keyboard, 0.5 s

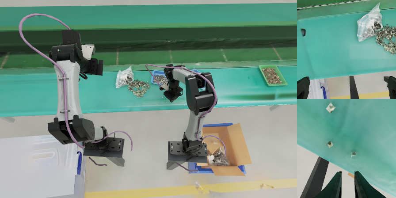R 165 856 469, 9 99 -12, 74 2 67, 14. L -258 587 482, 1 88 48, 100 2 -5, 90. Camera 894, 2 87 48, 100 -2 0

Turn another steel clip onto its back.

R> d3 r6 s2 i13 j12
